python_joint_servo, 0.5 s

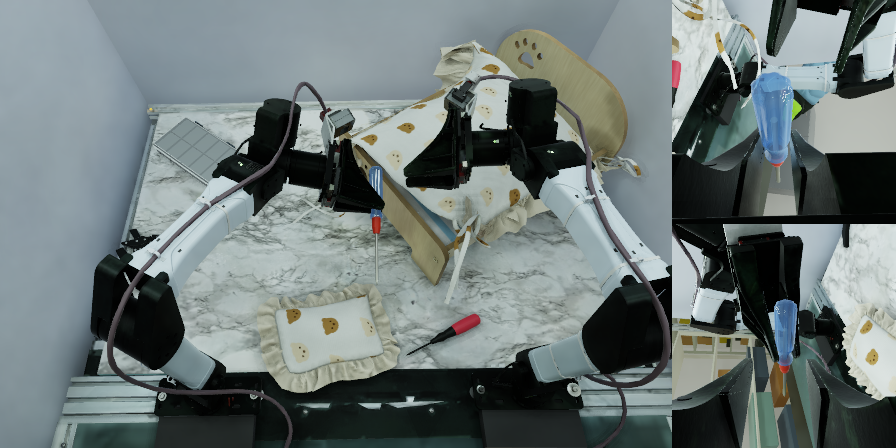R joints 12 83 76 -21 -71 46, 282 -76 348, 9 98 -16, 26 -18 -95, 46. L joints -28 89 76 -16 64 -50, 244 -12 321, -10 -98 -20, -25 -17 95, 21. Camera -164 46 957, 50 1 -87, -1 -100 -2
right.servo_j([0.216, 1.454, 1.322, -0.374, -1.237, 0.804])
right.gripper.move(0.046)
left.servo_j([-0.492, 1.551, 1.329, -0.275, 1.126, -0.875])
left.gripper.move(0.021)

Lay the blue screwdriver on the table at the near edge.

right.servo_j([0.332, 1.490, 1.292, -0.213, -1.137, 0.932])
right.gripper.move(0.047)
left.gripper.move(0.000)
